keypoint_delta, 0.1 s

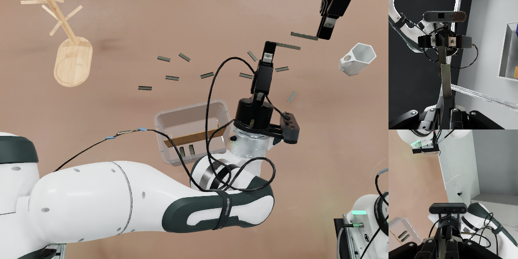R 240 493 386, -18 68 -71, -16 -73 -66, 11. L 144 532 378, 17 -65 74, 15 76 63, 13. Camera 1037, -1 93 36, 100 1 0

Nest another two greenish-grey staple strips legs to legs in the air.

R500500500498492493502508507 L510496509503481485507503500
